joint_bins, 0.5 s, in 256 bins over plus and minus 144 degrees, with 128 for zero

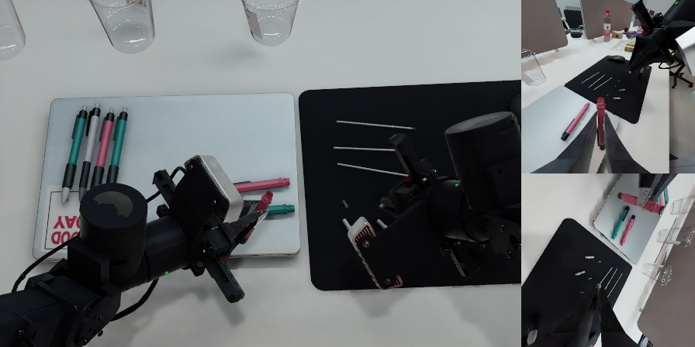R joints 21 80 53 -26 -15 -103, 324 -128 102, 41 45 -79, 64 47 60, 5. L joints -31 91 33 36 26 10, 316 24 101, 47 -81 -34, -86 -52 4, 9. Camera -3 4 849, 44 1 -90, -1 -100 -2

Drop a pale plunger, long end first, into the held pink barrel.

129 126 114 167 116 183 0 130 145 124 162 131 120 0
